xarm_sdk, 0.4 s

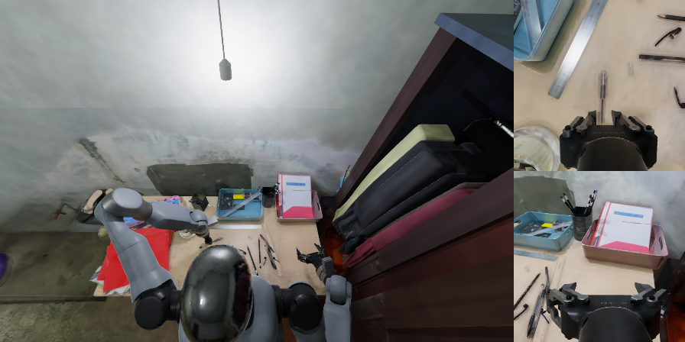R 292 -346 141, 78 21 -59, 25 -97 -2, 102. L 349 187 35, 1 -6 -100, -89 -46 2, 28. Camera -62 -65 1238, 62 -2 -79, 0 -100 2
right.set_servo_cartesian([292.1, -346.0, 140.9, -178.5, -53.7, 13.1])
right.set_gripper_position(850)
left.set_servo_cartesian([348.7, 187.5, 35.0, 179.0, -3.1, -62.5])
left.set_gripper_position(231)

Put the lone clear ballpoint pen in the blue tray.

left.set_servo_cartesian([354.1, 183.6, 30.0, 179.7, -0.6, -64.7])
left.set_gripper_position(220)
